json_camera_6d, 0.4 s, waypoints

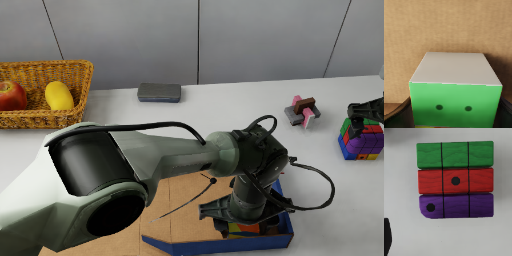R 384 4 730, 0 48 88, 100 2 -1, 99. L 95 188 659, -3 69 72, 100 -4 8, 64. Camera 652, 0 -66 -75
{"right": {"position": [0.384, 0.004, 0.730], "rotation": [0.021, -0.876, 0.483, 1.000, 0.017, -0.012], "gripper": 0.099}, "left": {"position": [0.095, 0.188, 0.659], "rotation": [-0.085, -0.719, 0.690, 0.996, -0.041, 0.079], "gripper": 0.064}}

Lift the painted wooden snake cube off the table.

{"right": {"position": [0.387, 0.030, 0.777], "rotation": [-0.005, -0.878, 0.478, 1.000, -0.006, 0.000], "gripper": 0.100}, "left": {"position": [0.095, 0.188, 0.659], "rotation": [-0.085, -0.719, 0.690, 0.996, -0.043, 0.078], "gripper": 0.064}}
